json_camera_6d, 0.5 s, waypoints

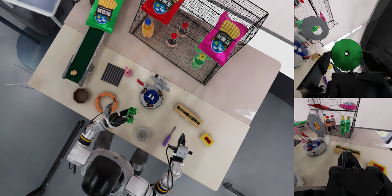R 173 180 1104, 24 -89 40, 97 25 -3, 0. L -86 78 1080, 85 -35 -39, -23 41 -88, 77. Camera 1268, 0 -9 -100
{"right": {"position": [0.173, 0.180, 1.104], "rotation": [0.074, -0.390, -0.918, 0.968, 0.249, -0.028], "gripper": 0.000}, "left": {"position": [-0.086, 0.078, 1.080], "rotation": [-0.472, -0.838, -0.273, -0.228, 0.415, -0.881], "gripper": 0.077}}

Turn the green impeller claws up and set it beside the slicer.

{"right": {"position": [0.173, 0.180, 1.104], "rotation": [0.074, -0.391, -0.918, 0.968, 0.250, -0.028], "gripper": 0.000}, "left": {"position": [-0.049, 0.067, 1.065], "rotation": [-0.463, -0.846, -0.266, -0.232, 0.406, -0.884], "gripper": 0.036}}
